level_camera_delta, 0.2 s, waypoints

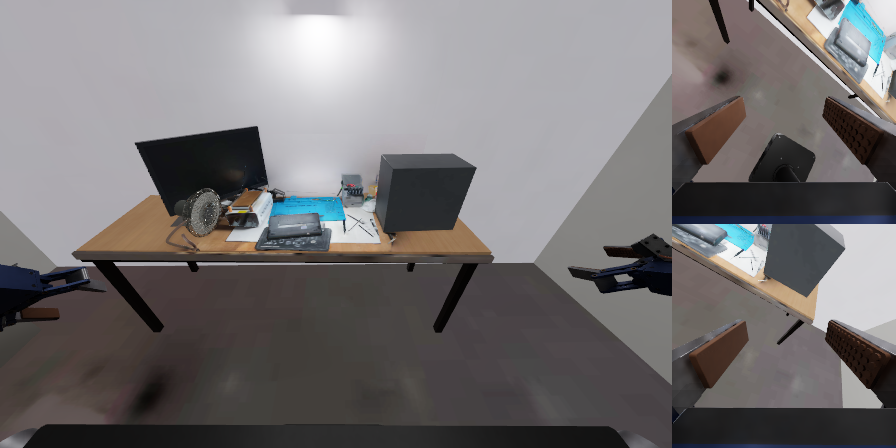R 505 304 313, 0 62 78, 88 -37 30, 75. L -491 368 262, 0 84 54, 81 -31 50, 75. Base. Camera 730, 1 57 82, 100 -1 0

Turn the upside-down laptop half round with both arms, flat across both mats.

R501500500 B502500500
